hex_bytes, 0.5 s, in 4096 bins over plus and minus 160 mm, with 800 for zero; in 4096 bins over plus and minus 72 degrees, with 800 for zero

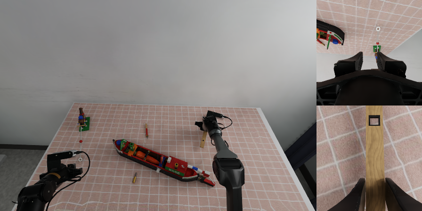R 298 844 636, 19 86 47, 93 -1 -37, 21. L -370 673 308, -10 73 68, -99 0 -15, 29. Camera 890, 0 71 70, 100 0 0

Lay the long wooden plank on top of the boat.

8057FE801800800800FFF800800800800800800B3A
